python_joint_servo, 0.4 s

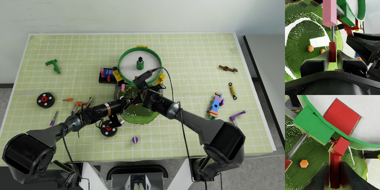R joints 48 99 -69 -33 42 36, 338 -45 133, 53 6 -85, 46 -86 23, 15. L joints -27 93 -37 58 -31 73, 299 22 115, 46 -72 -52, -5 -60 80, 14. Camera -3 1 868, 41 -4 -91, -4 -100 3
right.servo_j([0.830, 1.727, -1.205, -0.572, 0.731, 0.635])
right.gripper.move(0.015)
left.servo_j([-0.479, 1.628, -0.641, 1.009, -0.543, 1.266])
left.gripper.move(0.014)

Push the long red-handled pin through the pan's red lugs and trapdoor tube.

right.servo_j([0.830, 1.727, -1.205, -0.572, 0.731, 0.634])
right.gripper.move(0.013)
left.servo_j([-0.456, 1.655, -0.683, 1.049, -0.542, 1.233])
left.gripper.move(0.010)
